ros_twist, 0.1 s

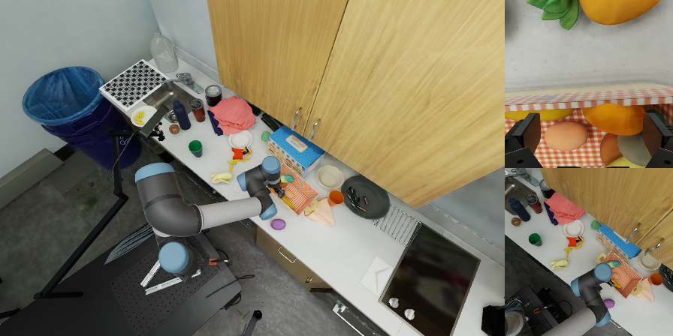R 550 -126 130, 9 -10 -99, 21 97 -8, 75. Camera 123 -327 1272, 35 29 -89, 64 -77 0

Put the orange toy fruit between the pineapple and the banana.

twist: {linear: {x: -0.004, y: -0.003, z: -0.002}, angular: {x: 0.00, y: 0.00, z: -0.03}}
gripper: {position: 0.074}
